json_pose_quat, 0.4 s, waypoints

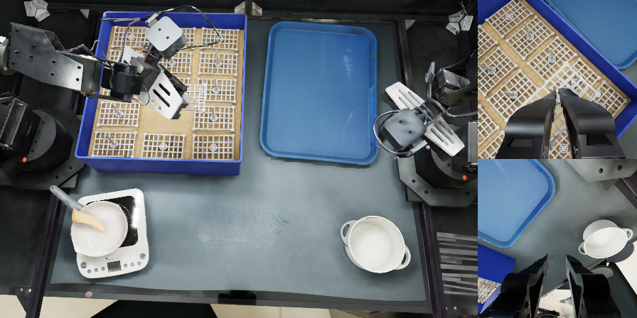R -34 -274 190, -23 29 -93, -78 -62 0, 23. L 74 126 207, 41 -41 -82, -70 -72 1, 1. Camera -277 -1 813, 32 1 -95, 4 -100 0
{"right": {"position": [-0.034, -0.274, 0.190], "rotation": [0.081, -0.884, 0.427, 0.170], "gripper": 0.023}, "left": {"position": [0.074, 0.126, 0.207], "rotation": [0.117, 0.884, -0.356, 0.278], "gripper": 0.001}}

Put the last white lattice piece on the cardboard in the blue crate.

{"right": {"gripper": 0.024}, "left": {"position": [0.076, 0.181, 0.134], "rotation": [0.111, 0.884, -0.361, 0.276], "gripper": 0.000}}
